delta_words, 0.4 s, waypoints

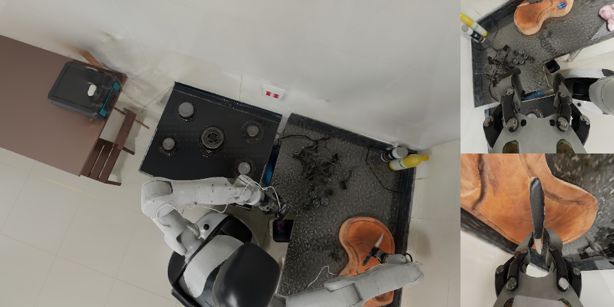R 743 1287 -245, 6 100 5, -74 1 67, 17. L 221 1055 -17, 74 60 -31, -52 22 -82, 59. Camera 1406, 0 98 22, 100 0 0

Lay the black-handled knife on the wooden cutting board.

R down 25 tipaway 0 close 17 L up 1 tipaway 0 open 1
